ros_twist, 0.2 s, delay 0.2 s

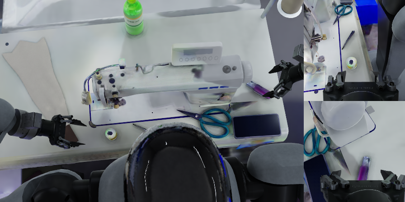R 316 -397 87, 7 40 -92, 89 -43 -12, 91. L 201 231 112, -9 -66 -75, -99 14 0, 58. Camera -5 31 1259, 25 -3 -97, -10 -99 0

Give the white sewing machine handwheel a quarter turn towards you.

right_twist: {linear: {x: 0.009, y: 0.022, z: 0.058}, angular: {x: 0.16, y: -0.14, z: 0.20}}
right_gripper: {position: 0.092}
left_twist: {linear: {x: 0.000, y: 0.000, z: 0.000}, angular: {x: 0.00, y: 0.00, z: 0.00}}
left_gripper: {position: 0.058}
